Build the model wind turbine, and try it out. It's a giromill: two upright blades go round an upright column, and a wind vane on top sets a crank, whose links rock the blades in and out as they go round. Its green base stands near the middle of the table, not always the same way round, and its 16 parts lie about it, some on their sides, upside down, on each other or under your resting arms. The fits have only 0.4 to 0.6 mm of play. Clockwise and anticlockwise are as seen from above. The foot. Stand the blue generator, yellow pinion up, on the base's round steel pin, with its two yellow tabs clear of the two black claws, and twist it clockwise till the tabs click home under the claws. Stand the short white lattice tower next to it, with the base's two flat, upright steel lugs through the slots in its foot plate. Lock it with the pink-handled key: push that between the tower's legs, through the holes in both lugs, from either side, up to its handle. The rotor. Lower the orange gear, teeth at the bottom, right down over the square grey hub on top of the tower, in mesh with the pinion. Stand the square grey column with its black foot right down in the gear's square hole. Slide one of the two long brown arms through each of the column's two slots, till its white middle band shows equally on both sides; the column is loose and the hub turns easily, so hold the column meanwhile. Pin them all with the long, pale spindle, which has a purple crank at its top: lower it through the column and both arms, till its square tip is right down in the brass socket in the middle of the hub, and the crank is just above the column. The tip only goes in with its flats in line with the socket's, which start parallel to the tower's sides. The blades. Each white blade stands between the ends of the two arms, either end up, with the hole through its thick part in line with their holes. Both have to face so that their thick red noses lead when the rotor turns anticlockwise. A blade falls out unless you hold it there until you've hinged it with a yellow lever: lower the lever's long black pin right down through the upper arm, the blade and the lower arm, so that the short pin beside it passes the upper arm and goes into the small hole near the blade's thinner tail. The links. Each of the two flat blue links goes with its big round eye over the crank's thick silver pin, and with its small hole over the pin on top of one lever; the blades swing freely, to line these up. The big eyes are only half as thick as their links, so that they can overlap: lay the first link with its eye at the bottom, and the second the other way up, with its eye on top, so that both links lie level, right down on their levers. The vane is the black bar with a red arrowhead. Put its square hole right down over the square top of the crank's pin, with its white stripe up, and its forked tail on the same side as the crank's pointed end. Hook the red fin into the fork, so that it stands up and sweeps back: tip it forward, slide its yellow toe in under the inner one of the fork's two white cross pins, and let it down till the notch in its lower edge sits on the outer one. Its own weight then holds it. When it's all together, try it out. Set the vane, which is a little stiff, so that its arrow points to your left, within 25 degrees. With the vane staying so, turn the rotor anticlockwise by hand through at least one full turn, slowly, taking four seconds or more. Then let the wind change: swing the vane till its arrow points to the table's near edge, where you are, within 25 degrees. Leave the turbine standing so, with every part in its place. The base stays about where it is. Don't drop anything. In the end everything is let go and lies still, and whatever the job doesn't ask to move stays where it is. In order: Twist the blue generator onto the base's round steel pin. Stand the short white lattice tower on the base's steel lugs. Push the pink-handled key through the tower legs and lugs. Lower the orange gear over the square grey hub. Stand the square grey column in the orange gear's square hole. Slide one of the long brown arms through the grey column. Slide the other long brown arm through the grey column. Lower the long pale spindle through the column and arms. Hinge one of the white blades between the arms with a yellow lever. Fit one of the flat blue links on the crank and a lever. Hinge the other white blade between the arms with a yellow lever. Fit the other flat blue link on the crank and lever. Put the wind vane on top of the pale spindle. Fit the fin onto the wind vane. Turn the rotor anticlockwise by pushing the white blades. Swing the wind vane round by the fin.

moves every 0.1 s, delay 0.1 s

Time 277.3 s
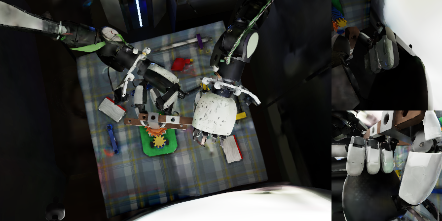C578 R497737295493566425401501510023 L524727292436577499495495400016

L495501500
L495501501
L492501501500501500490
L492501501
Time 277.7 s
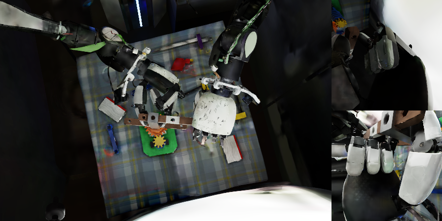C578 R497737295493566425401502511023 L524727292437578498497495400016

L490501502
L488502502
L489501502
L489501502
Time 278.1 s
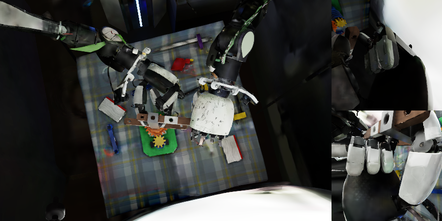C578 R497737295493566425401502511023 L522728292437578498497494400016

L489501502500501502490
L489501502
L489501502
L488501502
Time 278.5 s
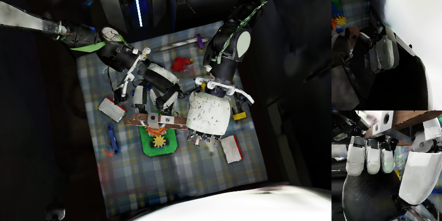C578 R497737295493566425401502511023 L520728292436577497497494400016

L489501502
L492501502
L495500502
L496500502
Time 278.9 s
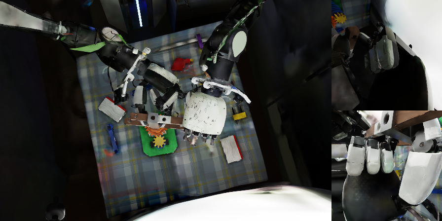C578 R497737295493566425401502511023 L518728292436577498497494400016

L496501502
L496501502
L497500501
L497500501
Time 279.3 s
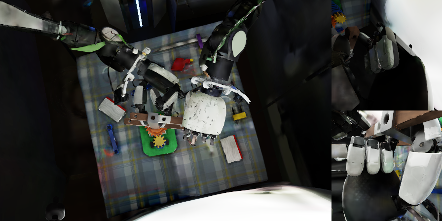C578 R497737295493566425401502511023 L518728292436577498496494400016

L497500501
L498500501
L498500500
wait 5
L498500500
L495500500
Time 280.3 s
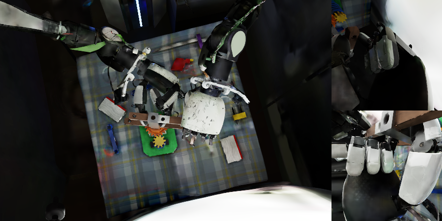C578 R497737295493566425401502510023 L517728292436577498496494400016

L494500500
L495500500
L496500500
L495501500
